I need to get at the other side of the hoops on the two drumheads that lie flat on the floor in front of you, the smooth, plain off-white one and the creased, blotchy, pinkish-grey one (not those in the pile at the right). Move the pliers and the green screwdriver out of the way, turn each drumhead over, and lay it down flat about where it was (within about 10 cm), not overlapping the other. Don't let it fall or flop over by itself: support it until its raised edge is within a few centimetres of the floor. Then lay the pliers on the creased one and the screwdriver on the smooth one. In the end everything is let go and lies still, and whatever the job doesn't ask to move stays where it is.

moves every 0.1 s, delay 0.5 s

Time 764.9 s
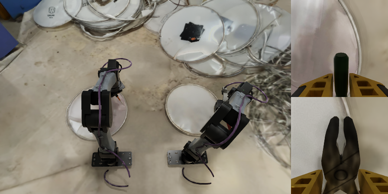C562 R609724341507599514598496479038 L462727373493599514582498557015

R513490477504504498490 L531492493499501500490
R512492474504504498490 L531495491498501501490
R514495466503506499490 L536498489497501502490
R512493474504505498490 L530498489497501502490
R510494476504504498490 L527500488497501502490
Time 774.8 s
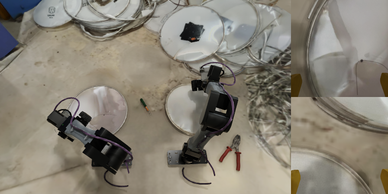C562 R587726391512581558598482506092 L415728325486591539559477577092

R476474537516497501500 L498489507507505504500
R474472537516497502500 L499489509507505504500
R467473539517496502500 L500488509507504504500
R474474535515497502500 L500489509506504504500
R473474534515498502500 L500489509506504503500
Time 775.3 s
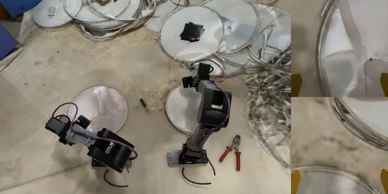C562 R574727398505578563598483513092 L414729321482590540558477578092

R471473534515498503500 L500488509506504503500
R464473535516497504500 L500488509506504503500
R470473532515497504500 L500488509506504503500
R470473530515497504500 L499488509506504503500
R468472530516497505500 L500488509506504503500
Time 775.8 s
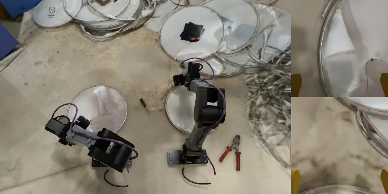C562 R561727403498574567597485519092 L413729320482590540559477577092

R460472530516496505500 L499489508505504503500
R466473528515497505500 L499490507505503503500
R466473526515497505500 L499490507505503503500
R466472526515497506500 L499491507505503503500
R459472526515496507500 L499491507504503503500
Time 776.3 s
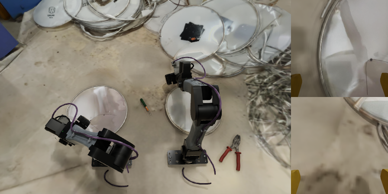C562 R548727407491570571596487525092 L414728321482589542559476577092

R465473524514497506500 L499491507504503503500
R464472522514497507500 L499491506504503503500
R463472521514497508500 L499491506504503503500
R456473520514496508500 L499491506504503503500
R464473520513497507500 L499491506504503503500
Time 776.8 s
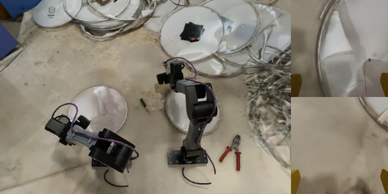C562 R533727409482566573594490532092 L414728321482589542560476576092

R463473518513497508500 L499492506504503503500
R462472518514497509500 L499492506504503503500
R455473516514496510500 L499492506504503503500
R461473515513496509500 L499492506504503503500
R461472514513497509500 L499492506504503503500
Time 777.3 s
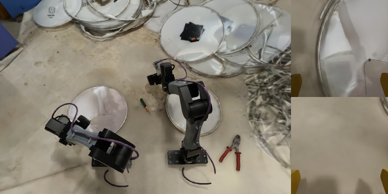C562 R519728408474563573592493539092 L414728321482589542560476576092

R460470513513497510500 L499493506504502502500
R454472511513496511500 L499495504503501501500
R461473511512496510500 L499497503
R461473510511497511500 L499498502
R460472509511497511500 L499498501
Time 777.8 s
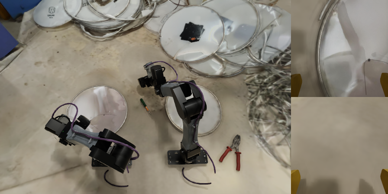C562 R506729406466560572589496545092 L414728322481588543561476576092

R453473506511496512500 L499498501
R460473507511496511500 L499498501
R460473505511496511500 L499498501
R460473504510496512500 L499498501
R454474500510495513500 L499498501
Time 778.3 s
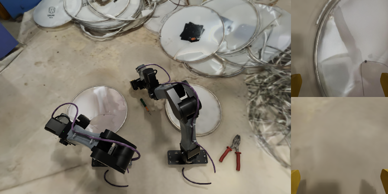C562 R492730403458556571586500551092 L413727323481587545562475574092

R460473502510496512500 L499498501
R460474500510496512500
R460473500509496513500
R458474498509496513500
R465474501509497512500
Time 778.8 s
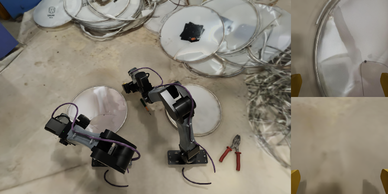C562 R480731397450553568582504557092 L413726323481587546562475574092

R469473502509498512500
R473473505508499512500
R474474504508499511500
R473474503508498511500
R478473506508499510500
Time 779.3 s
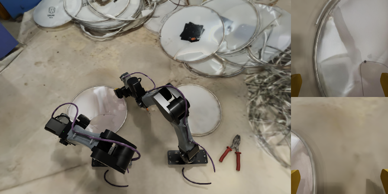C562 R467733390442550564577508564092 L413726323481587546562475574092

R481473508508500510500
R482473509507500510500
R481474508507500510500
R480474507507500510500
R480474506507499510500
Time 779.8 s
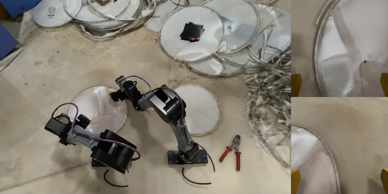C562 R461733386438548562574511567092 L413726323481587546562475574092

R480474506508499510500
R482474508508500509500
R484474509507500509500
R486473511507501509500
R487473512507501509500
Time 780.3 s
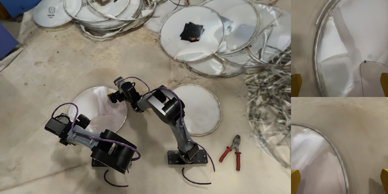C562 R459734384436547561573512567092 L413726323481587546562475574092

R488473512507501509500
R488473512507501509500
R488474511507501508500
R488474511507501508500
R488474511507501508500
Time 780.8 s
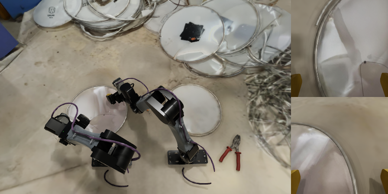C562 R457734383435547560572513568092 L413726323481587546562475574092

R488474511507501508500
R488474511507500508500
R488474511507500508500
R489476510507500508500
R491480508506500507500
R491482507505500506500
R492483507505500506500
R492483507505500506500
R492483507505500506500
R492483507505500506500
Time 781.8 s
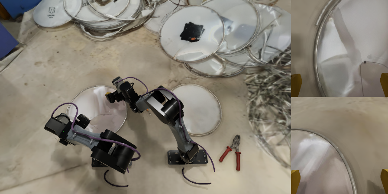C562 R456731384434544561572513568092 L413726323481587546562475574092

R492483506504500506500
R492483506504500506500
R492484506504500505500
R492484506505500505500
R492484506505500505500
R492484506505500505500
R492484506505500505500
R489484509504500505500 L495501499
R487486511504500505500 L491503499
R487490511503500504500 L487504499
R488496509 L485507498
R491504507 L489513500
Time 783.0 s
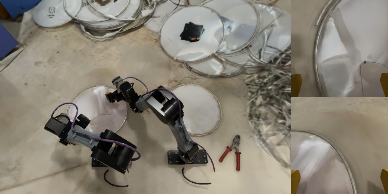C562 R456731384434543561572513568092 L413726323481587546562475574092

R493510505499501500500 L494517501499502499500
R495514503 L498521502
R496515503 L500525502498502498500
R496512503499500500500 L504527501498502497500
R496508504 L507528499497501496500
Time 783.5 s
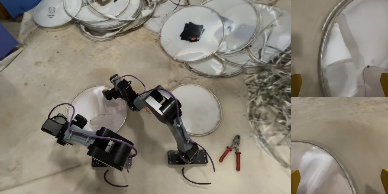C562 R451729387432538563571513569092 L409726322480586546561474575092

R496503504 L508525498497501496500
R496501504 L509522498497501497500
R497502503 L509522497497501496500
R497502503500500502500 L510522497497501496500
R496502503 L510522496497501495500
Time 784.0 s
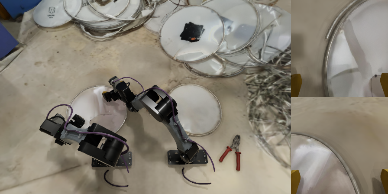C562 R450736388433542562572513568092 L406730324479586547561475575092

R496502503 L511522496497501495500
R497505502 L512521496497501495500
R498507501499500500500 L512521496497501495500
R498510500 L512521496497501495500
R499512499 L512522496497501495500
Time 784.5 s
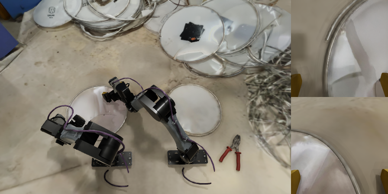C562 R449738389433542562572513568092 L405733325479586547562475574092

R499515499497500499500 L513522496497501495500
R499517498497500498500 L513522496497501495500
R499520497496500498500 L513521496497500495500
R500524496495499497500 L513522496496500495500
R501525495495499497500 L513520496496500495500
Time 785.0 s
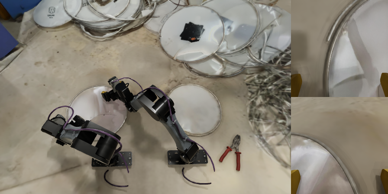C562 R448738390433540563572514568092 L405735325479586547562475574092

R501526494494499496500 L513520495496500495500
R502528492494499496500 L512519494496500495500
R503528492493499496500 L513519493496500494500
R503528491493499495500 L513518493496500494500
R503529491493499495500 L513517493496500495500
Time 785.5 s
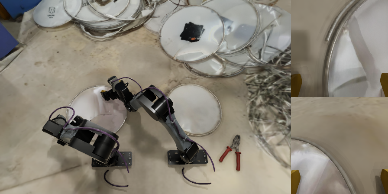C562 R447738391433537564572513568092 L405737326479586547562474574092

R503529491493499495500 L513517493496500495500
R503528491493499495500 L513517493496500495500
R503529490493498495500 L513517493496500495500
R504529490493498495500 L513517493496500495500
R503529490493498495500 L513517493496500495500
